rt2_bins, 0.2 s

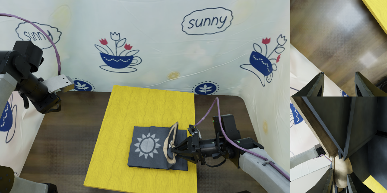R 170 -115 162, 1 92 -39, -19 -38 -90, 14. L 275 304 273, 20 -7 -98, -71 -70 -10, 36. Camera -82 -17 807, 60 2 -80, 4 -100 0

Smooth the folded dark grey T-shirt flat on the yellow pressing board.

0 128 128 128 128 129 127 255 128 128 128 128 128 128 152
